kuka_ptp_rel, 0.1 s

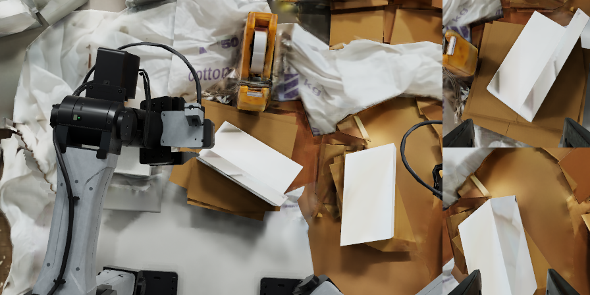R joints -46 88 98 -83 -16 -25, 248 -381 273, 39 -2 -92, -29 -95 -10, 43. L joints -5 91 97 -85 38 79, 290 61 276, 9 -62 -78, -100 -6 -7, 59. Camera 148 2 983, 17 1 -98, 5 -100 0

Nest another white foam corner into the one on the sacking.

R: PTP_REL {A1 -3.39, A2 -1.27, A3 -0.79, A4 -0.79, A5 0.22, A6 0.28}
R: GRIP(44.5)
L: PTP_REL {A1 0.00, A2 -0.08, A3 -0.11, A4 -0.02, A5 0.01, A6 0.01}
L: GRIP(58.9)
